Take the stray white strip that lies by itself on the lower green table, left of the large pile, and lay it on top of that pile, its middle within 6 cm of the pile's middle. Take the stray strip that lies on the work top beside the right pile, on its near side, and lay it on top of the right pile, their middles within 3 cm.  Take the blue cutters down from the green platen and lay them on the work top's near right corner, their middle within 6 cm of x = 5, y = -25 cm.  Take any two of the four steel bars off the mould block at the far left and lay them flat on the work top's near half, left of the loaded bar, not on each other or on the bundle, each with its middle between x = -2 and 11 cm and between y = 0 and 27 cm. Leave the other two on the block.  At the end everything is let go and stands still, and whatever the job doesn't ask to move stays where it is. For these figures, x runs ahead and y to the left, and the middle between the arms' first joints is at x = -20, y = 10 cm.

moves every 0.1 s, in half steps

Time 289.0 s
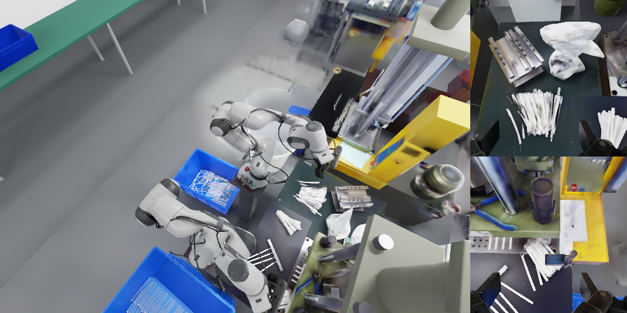C560 R541775239541588475449499414088e419730329 L627776383540589477448502415088e489730444

L508526509502496503460
L516554519502492508460
L525578527504488511460
L531590533503486512460
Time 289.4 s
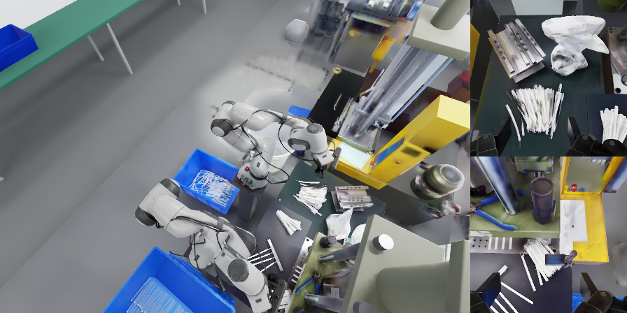C560 R541775239541588475449499414088e419730329 L628782384538590479450501414067e490728442

L535592535505486513461
L535592535505486513470
L535590535505486513479
L535590535505486513489
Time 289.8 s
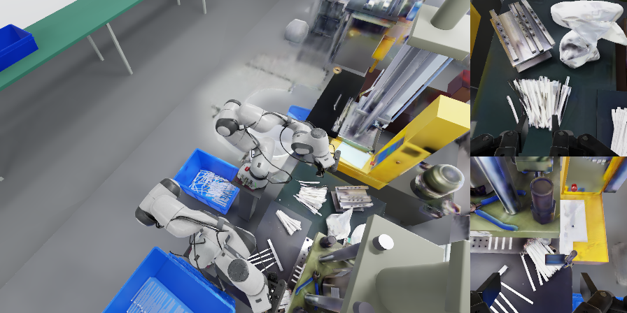C560 R541775239541588475449499414088e419730329 L632797390533593483456499410029e497720437

L535590535505486513500
L535590535506484515500
L535592535506484515500
L535592535506484515500
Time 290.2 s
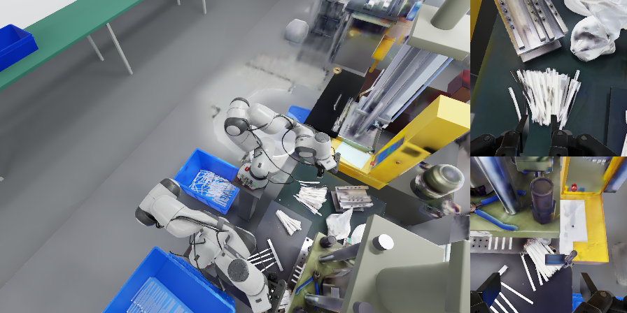C560 R541775239541588475449499414088e419730329 L636810394528595486461498408028e507712432

L535592535506484515500
L535594535506484515500
L537592536506484515500
L540592537506484515500
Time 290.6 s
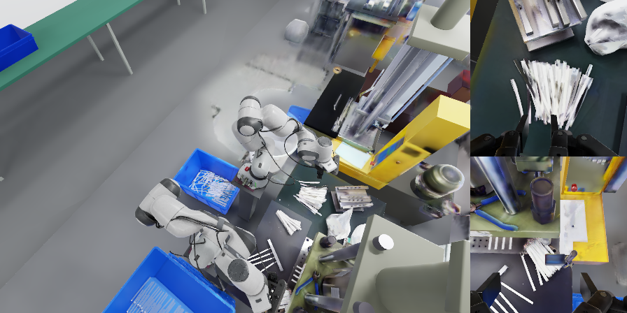C560 R541775239541588475449499414088e419730329 L639824399522597489468497405028e521705427

L542590536506484515500
L545590536506484515500
L544592535506484515500
L545592534506484515500
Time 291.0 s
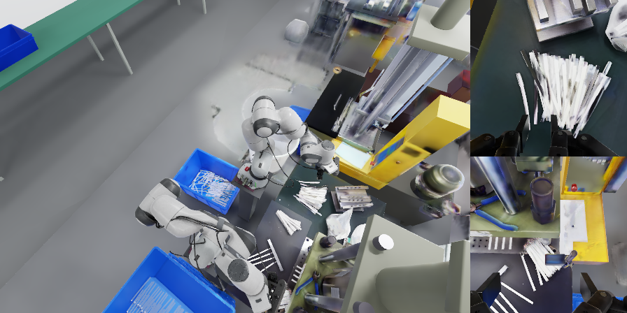C560 R541775239541588475449499414088e419730329 L642837404516598493474497404028e539702422

L544594532506484515500
L545594529506484515500
L544596527505486516500
L545596525504486514500
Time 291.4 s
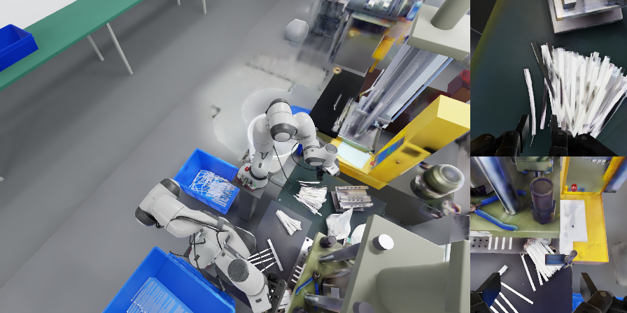C560 R541775239541588475449499414088e419730329 L646850409509600496482498402028e558702417

L545596525504488514500
L546598526505490513500
L538570517505494509500
L534566515504496507500
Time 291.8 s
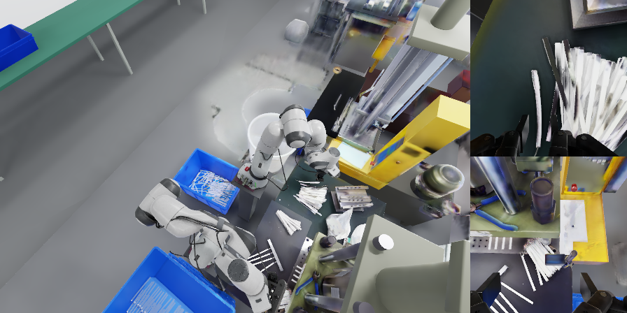C560 R541775239541588475449499414088e419730329 L650862413503600499488499401028e574707411

L531560510503496505500
L527556507501496506500
L523542503
L521538499
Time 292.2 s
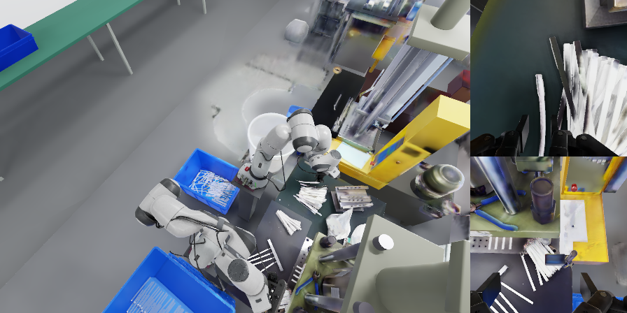C560 R541775239541588475449499414088e419730329 L652869415500600500490500400028e583711408

L518534499
L515532498
L513528499
L511526498
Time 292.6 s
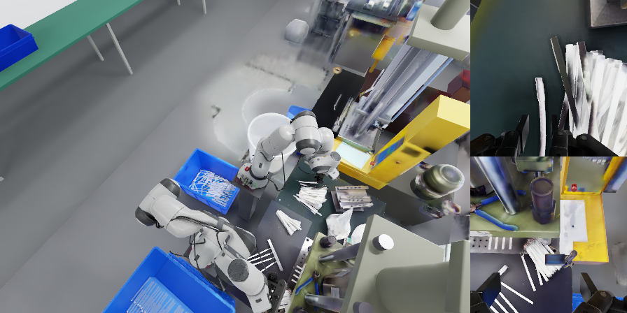C560 R541775239541588475449499414088e419730329 L652874415499600501490501400028e588714407

L512522497
L512522497
L512522497
L512516497
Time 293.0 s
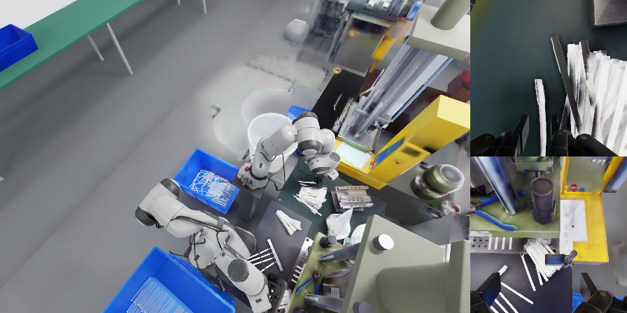C560 R541775239541588475449499414088e419730329 L652877415499600501490501400028e590715407

L511510498
L511504496
L511502496
L511500496
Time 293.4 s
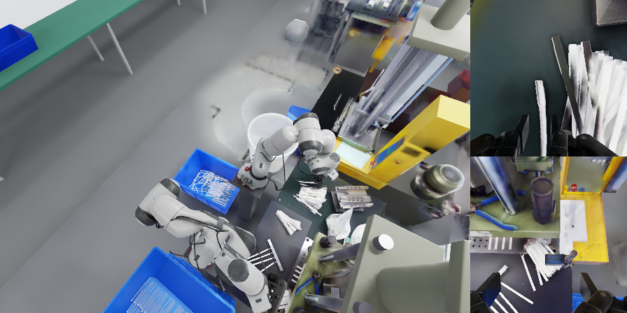C560 R541775239541588475449499414088e419730329 L653878415499600501490501400028e591716407

L509500495
L508500498
L503502498
hold
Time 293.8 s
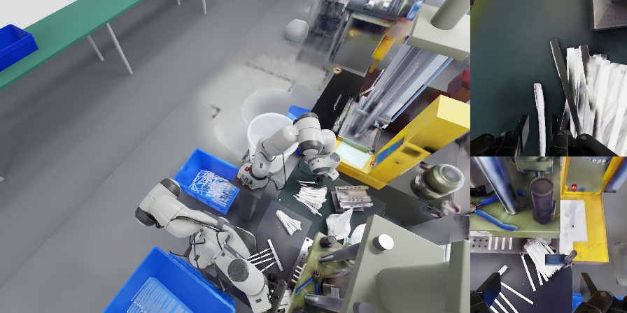C560 R541775239541588475449499414088e419730329 L654878415500600500490500400028e592716407

hold
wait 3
L500504500
L501510502
L501514502
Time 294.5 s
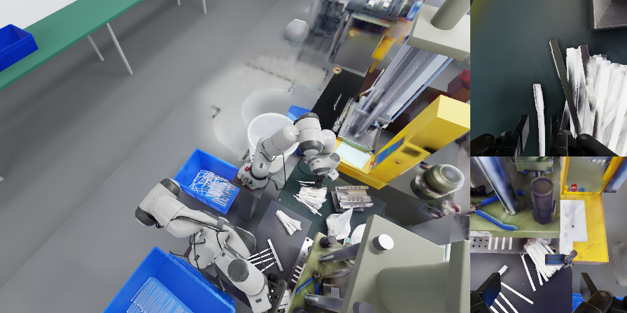C560 R541775239541588475449499414088e419730329 L654878415500600500490500401028e592717407

L501518502
L501520502
L501518502
L503518501
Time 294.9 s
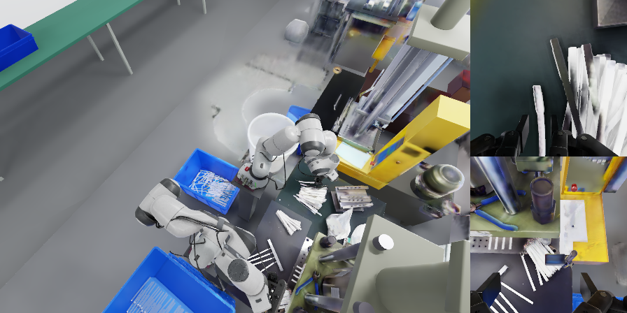C560 R541775239541588475449499414088e419730329 L654881415500600500490500400028e594718407

L503518501
L502516499
L500516500
L500516500
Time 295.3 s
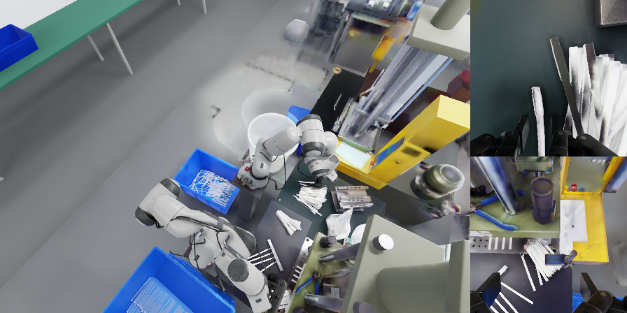C560 R541775239541588475449499414088e419730329 L654883415500600500490500400028e596720407

L501516502
L503514501
L503514501
L503514501
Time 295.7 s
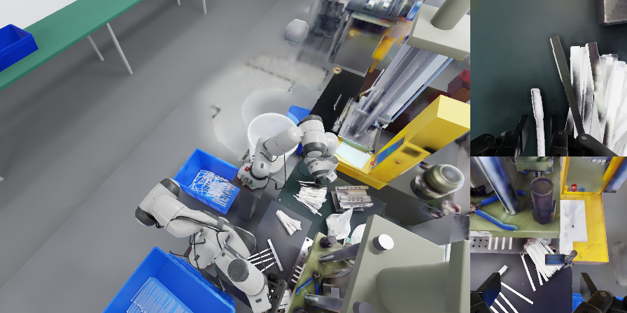C560 R541775239541588475449499414088e419730329 L654885415500600500490500400028e598721407

L500514500
L500514500
L501512502
L503512501
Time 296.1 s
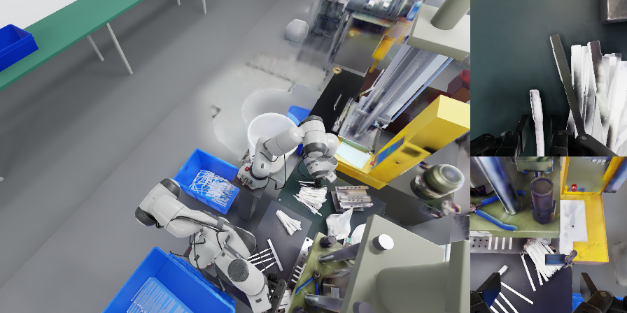C560 R541775239541588475449499414088e419730329 L654887415500600500490500400028e599723408

L503512501
L503514501
L500514500
L500518500
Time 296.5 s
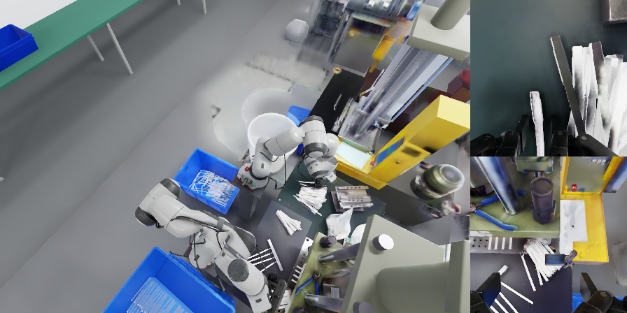C560 R541775239541588475449499414088e419730329 L654888415500600499490499400028e600723408

L500500500
hold
L500498500
L498496501
hold
L498496501500500500472
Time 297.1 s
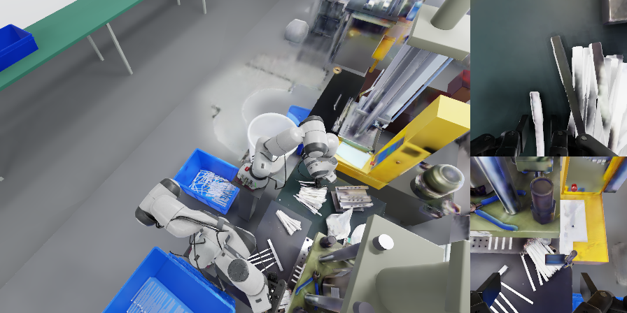C560 R541775239541588475449499414088e419730329 L654888415500600499490499400027e600723408

L498496501500500500472
L497496499500500500475
L497498499500500500484
L496498498500500500489
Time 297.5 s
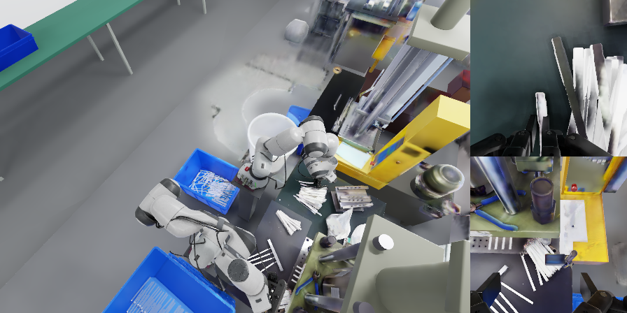C560 R541775239541588475449499414088e419730329 L654888415500600499491499400011e600723408

L496498498500500500490
L496498498500500500490
L496498498
L497498499
L497498499
L497498499
L497472499
L497448499
L497418499
L493394500
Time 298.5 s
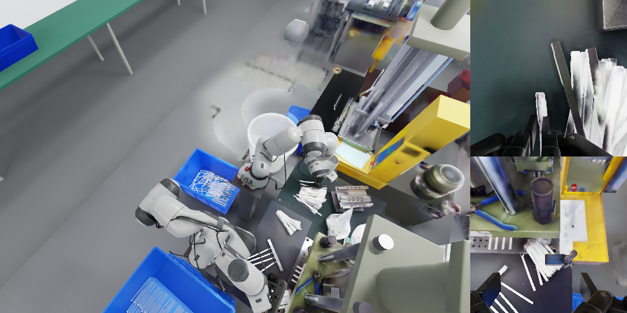C560 R541775239541588475449499414088e419730329 L655883415501600500490500401010e597720408

L490412499
L487438498
L483466498
L484486500
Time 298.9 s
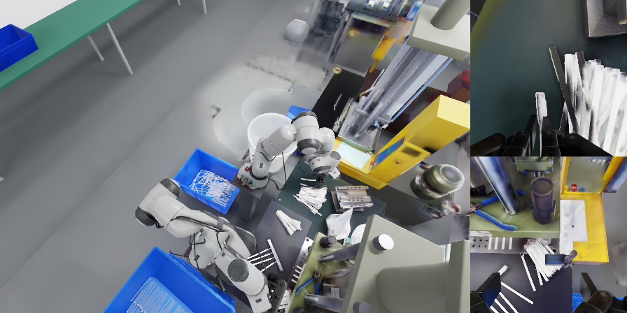C560 R541775239541588475449499414088e419730329 L655874415502600499489499401010e589714408

L488494503501498506490
L494494501
L500494500
L504494500
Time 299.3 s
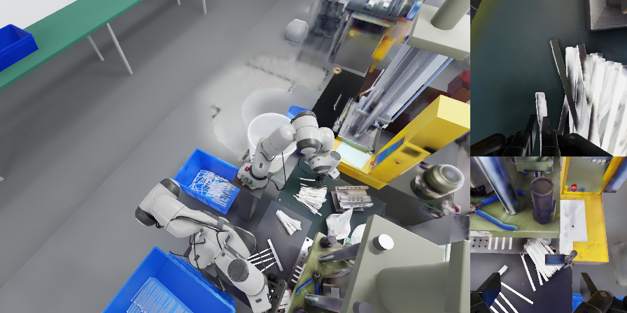C560 R541775239541588475449499414088e419730329 L653874415500600499490499400010e588714408

L504496500
L504498500
hold
hold
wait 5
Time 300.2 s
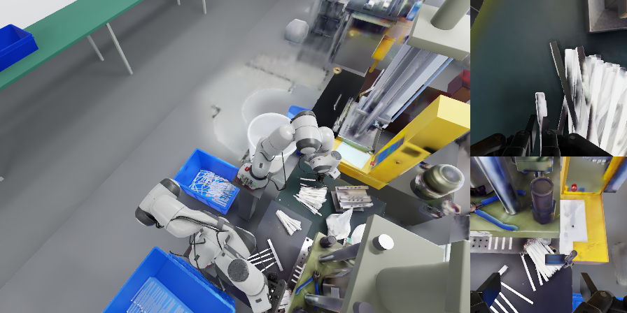C560 R541775239541588475449499414088e419730329 L654873415500600499490499400010e587714407

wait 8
L504504475500504500490
L506504448502506499490
L507502422502508499490
L507502410500510500490
L506502431500506500490
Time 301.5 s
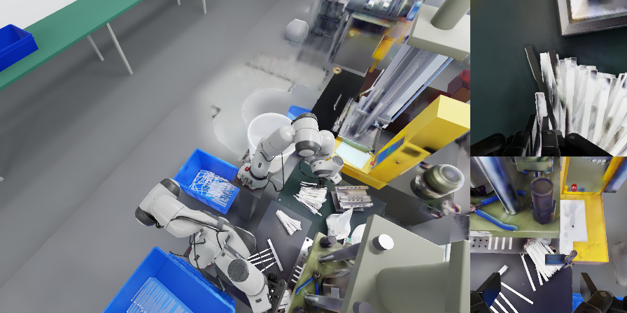C560 R541775239541588475449499414088e419730329 L655873405500600500485500401010e587714404

L506504443500506500490
L505504453
L505504453500504500490
L503502459
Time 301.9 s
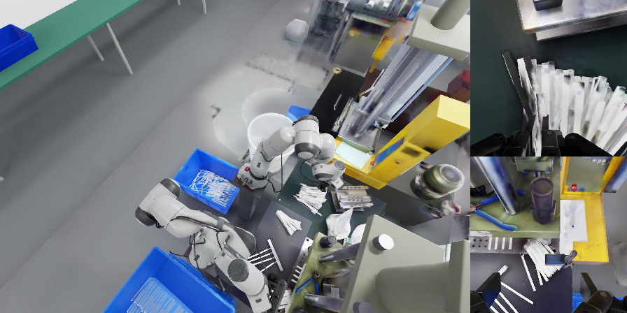C560 R541775239541588475449499414088e419730329 L655873398500600500482500402010e587714402

L503508466
L503514473500502500490
L502518480
L502518480
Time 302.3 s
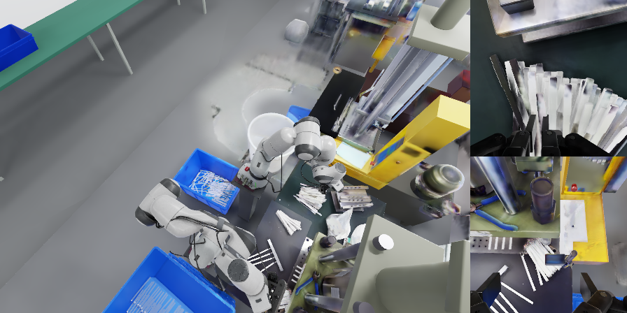C560 R541775239541588475449499414088e419730329 L655875395499600500481500402010e588715400

L505518481
L506518478502500499490
L507516480
L506514483501500497514
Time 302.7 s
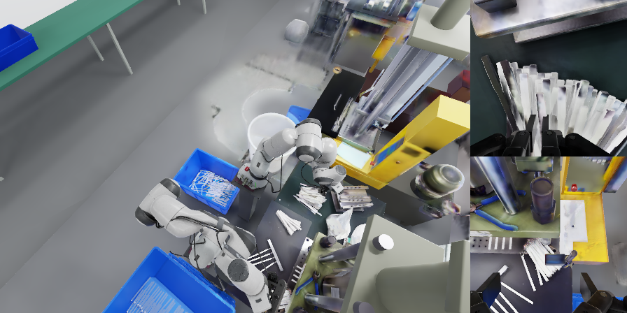C560 R541775239541588475449499414088e419730329 L655877392498600500480500402010e590717399

L506510490501500497514
L506506494500500496513
L506502494498498497506
L506502494
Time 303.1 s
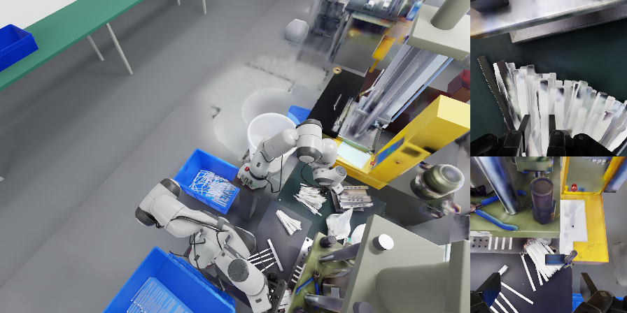C560 R541775239541588475449499414088e419730329 L655877392498600501480500402024e590717398

L506502494
L505502497
L503502498
hold
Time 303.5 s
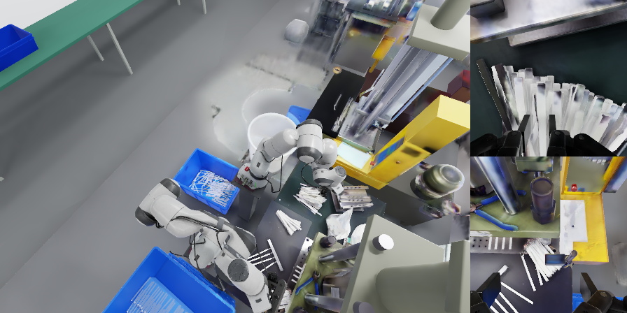C560 R541775239541588475449499414088e419730329 L656877391499600500480500402024e591717398

hold
hold
hold
hold
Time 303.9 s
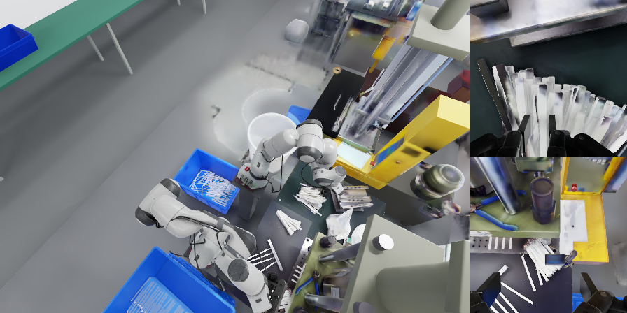C560 R541775239541588475449499414088e419730329 L656878391500600500481500402024e591717398

hold
hold
L507454500500500500509
L517408502500498500509
L540370502500492500506
